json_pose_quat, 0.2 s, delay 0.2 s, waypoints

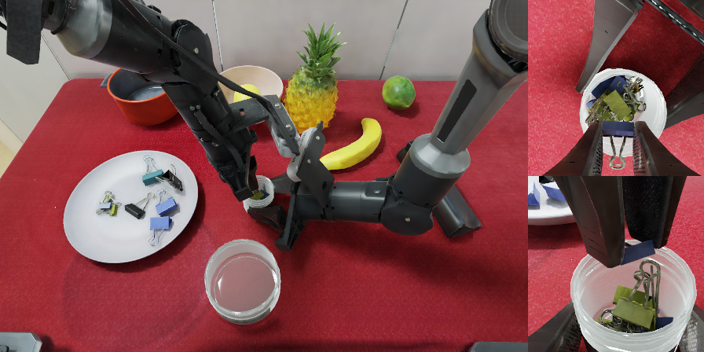R 266 -8 26, 30 85 -44, 94 -34 -1, 51. L 270 11 74, -2 -31 -95, -95 -29 11, 16. Camera -2 -22 458, 59 2 -81, 2 -100 -1
{"right": {"position": [0.266, -0.008, 0.026], "rotation": [0.309, -0.694, -0.486, -0.431], "gripper": 0.051}, "left": {"position": [0.270, 0.011, 0.074], "rotation": [0.130, 0.797, -0.583, 0.085], "gripper": 0.016}}

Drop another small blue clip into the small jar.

{"right": {"position": [0.265, -0.008, 0.026], "rotation": [0.309, -0.693, -0.487, -0.432], "gripper": 0.046}, "left": {"position": [0.269, -0.002, 0.081], "rotation": [0.142, 0.787, -0.592, 0.097], "gripper": 0.009}}
